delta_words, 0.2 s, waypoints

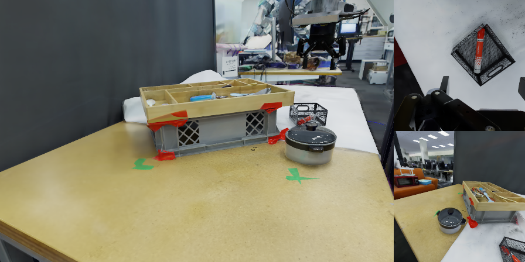R 415 115 873, 0 100 0, -69 1 73, 88. Camera 312, -1 35 94, 100 4 0

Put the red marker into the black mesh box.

done
